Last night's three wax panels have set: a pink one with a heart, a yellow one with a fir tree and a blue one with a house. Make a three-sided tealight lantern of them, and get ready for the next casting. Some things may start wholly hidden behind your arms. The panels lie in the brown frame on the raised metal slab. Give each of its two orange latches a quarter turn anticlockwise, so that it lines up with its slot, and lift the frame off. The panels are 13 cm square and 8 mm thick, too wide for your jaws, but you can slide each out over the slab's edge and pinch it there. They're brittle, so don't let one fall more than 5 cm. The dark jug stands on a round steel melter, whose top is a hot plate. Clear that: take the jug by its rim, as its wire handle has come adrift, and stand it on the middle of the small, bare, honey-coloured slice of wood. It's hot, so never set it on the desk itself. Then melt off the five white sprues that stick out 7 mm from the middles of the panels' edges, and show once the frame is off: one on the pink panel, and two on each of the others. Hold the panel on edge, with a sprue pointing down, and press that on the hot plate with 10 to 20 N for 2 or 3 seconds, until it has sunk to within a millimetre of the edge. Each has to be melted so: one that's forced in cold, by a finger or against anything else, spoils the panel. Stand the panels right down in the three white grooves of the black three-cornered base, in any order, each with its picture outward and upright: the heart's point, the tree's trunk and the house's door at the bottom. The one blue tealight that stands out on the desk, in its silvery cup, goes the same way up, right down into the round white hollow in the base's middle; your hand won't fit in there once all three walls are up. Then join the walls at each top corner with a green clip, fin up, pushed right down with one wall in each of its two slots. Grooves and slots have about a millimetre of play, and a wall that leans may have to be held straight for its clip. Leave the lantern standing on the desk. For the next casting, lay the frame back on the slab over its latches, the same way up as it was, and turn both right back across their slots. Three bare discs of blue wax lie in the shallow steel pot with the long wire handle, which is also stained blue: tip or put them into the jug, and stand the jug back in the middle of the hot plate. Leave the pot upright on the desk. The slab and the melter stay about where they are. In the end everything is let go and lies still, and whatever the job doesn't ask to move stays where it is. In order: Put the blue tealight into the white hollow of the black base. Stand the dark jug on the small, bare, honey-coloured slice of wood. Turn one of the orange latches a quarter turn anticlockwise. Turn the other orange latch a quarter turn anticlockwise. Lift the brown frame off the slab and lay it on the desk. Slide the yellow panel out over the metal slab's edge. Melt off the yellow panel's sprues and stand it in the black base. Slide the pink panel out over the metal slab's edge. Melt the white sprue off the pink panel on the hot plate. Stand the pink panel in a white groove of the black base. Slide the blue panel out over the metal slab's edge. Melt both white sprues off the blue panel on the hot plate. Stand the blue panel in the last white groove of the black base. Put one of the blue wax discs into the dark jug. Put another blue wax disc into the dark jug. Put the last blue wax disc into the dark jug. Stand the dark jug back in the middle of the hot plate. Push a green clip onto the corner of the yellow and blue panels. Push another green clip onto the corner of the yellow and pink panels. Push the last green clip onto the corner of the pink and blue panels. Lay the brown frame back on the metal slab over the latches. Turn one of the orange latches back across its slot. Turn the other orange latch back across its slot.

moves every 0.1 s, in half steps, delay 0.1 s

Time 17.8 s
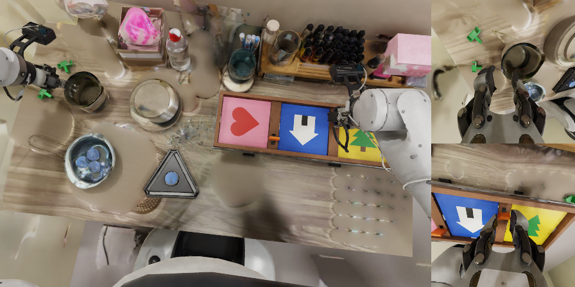C580 R580696301498598520600500509027e612632216 L394697327516597521594492465033e375620237

R499496504502444500490e511474502
R499496504502442500490
R498496502500440500490
R498498502500440500490
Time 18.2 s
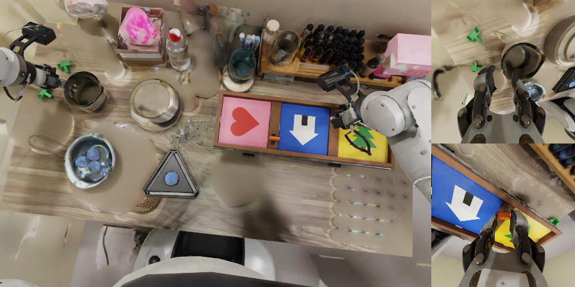C580 R580696301490598518587500550027e613628216 L394697327516597521594492465033e375620237

R498498502500440502490
R496496503500438502490
R496498503500436500490e495478519
R496498503502434500490e494476523
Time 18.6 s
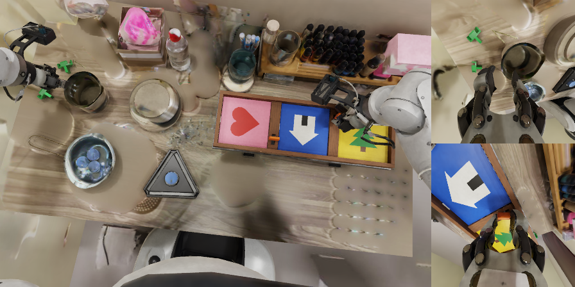C580 R580696301482598511555500583027e613626218 L394697327516597521594492465033e375620237

R496496503500446500490
R496498503500458500490
R496498503500474500490
R498498502500488498490
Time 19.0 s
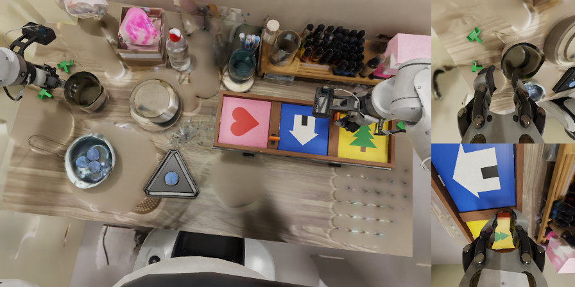C580 R580696301479598505523500597027e612620222 L394697327516597521594492465033e375620237

R498498500500492498490
R496498501500492500490
R496498501500492500490
R498498500500490498490
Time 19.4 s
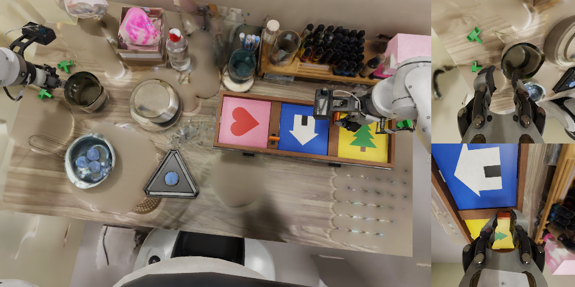C580 R580696301479598503517500598027e612611225 L394697327516597521594492465033e375620237

R496498501500490498490
R496498501500492498490
R496498501500494500490
R496498501500494500490
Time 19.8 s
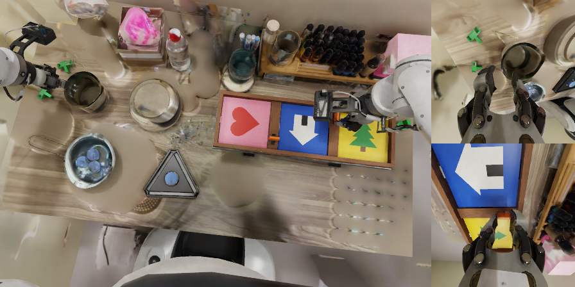C580 R580696301479598502513500599027e610604228 L394697327516597521594492465033e375620237

R496498501
R496498501
R496498501
R496498501
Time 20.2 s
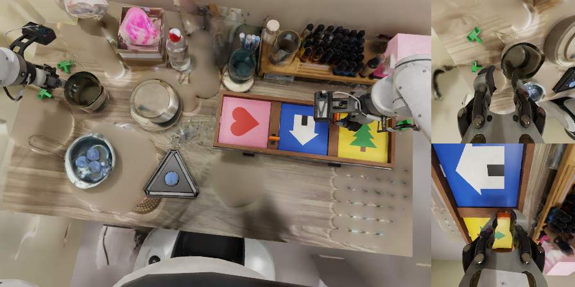C580 R580696301479598502511500599027e609602229 L394697327516597521594492465033e375620237

R496498501
R496498501
R496498501
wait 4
R498498500500498500514
R498500500500498500514
R500500500500500500512
R506506497
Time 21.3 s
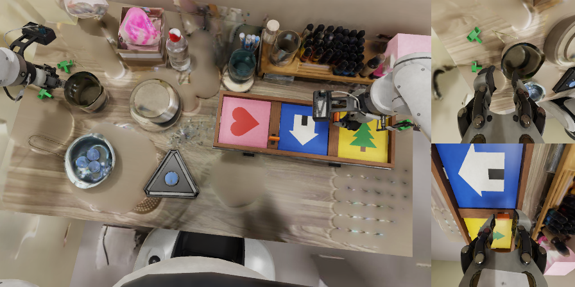C580 R579695301479598502509500600037e609601230 L394697327516597521594492465033e375620237

R506506497
R508504499
R508504499
R514476497
R520448496
R508452499501514496500
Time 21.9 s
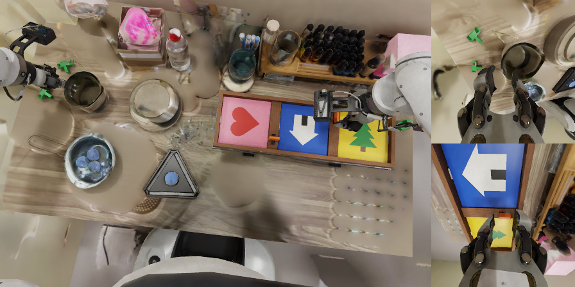C580 R579692300477597501510501600039e609598229 L394697327516597521594492465033e375620237

R495476495499526492500
R468496482493544493500
R449502477492560491500
R438504471490564490500
